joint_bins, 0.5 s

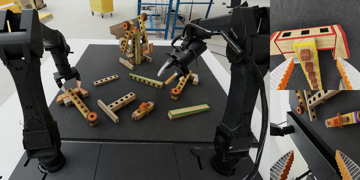R joints 12 111 90 -88 -48 -23, 288 -115 204, -30 71 -63, 24 -59 -77, 63. L joints 11 115 83 -60 3 -27, 362 340 84, -3 -5 -100, 61 -80 2, 63. Camera -218 11 557, 77 0 -64, 1 -100 1

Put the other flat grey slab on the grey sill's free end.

128 128 128 128 128 128 178 122 132 156 117 133 189 178
